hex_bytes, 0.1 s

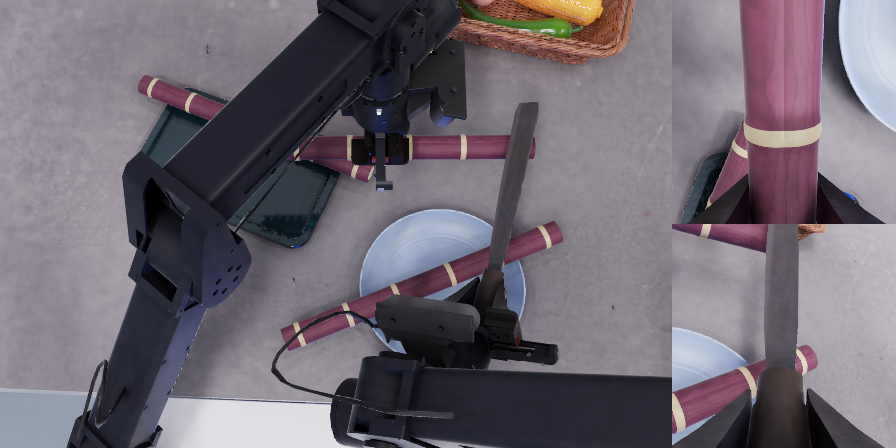R 106 709 199, 41 43 81, 89 -40 -24, 26. L -3 730 376, -1 100 -1, -1 -1 -100, 28. Camera 852, -7 93 36, 100 7 0

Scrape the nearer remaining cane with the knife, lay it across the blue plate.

80686482E78D7DA843FFF800800800800800800FFF
